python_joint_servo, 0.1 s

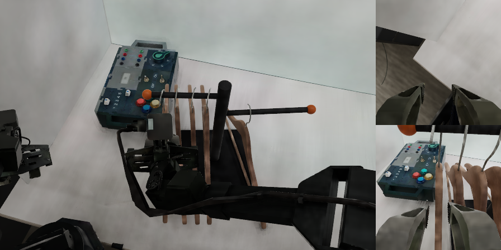R joints 74 15 21 103 -54 -65, 278 116 235, 84 16 -51, 18 -98 -2, 24. L joints 31 -29 60 -163 -48 170, 153 440 184, 5 30 -95, 50 -83 -24, 39. Camera -88 5 835, 56 8 -82, 14 -99 0
right.servo_j([1.298, 0.265, 0.365, 1.793, -0.937, -1.127])
right.gripper.move(0.024)
left.servo_j([0.544, -0.499, 1.041, -2.839, -0.845, 2.973])
left.gripper.move(0.039)

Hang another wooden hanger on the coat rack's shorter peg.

right.servo_j([1.376, 0.196, 0.401, 1.857, -1.008, -1.158])
left.gripper.move(0.040)
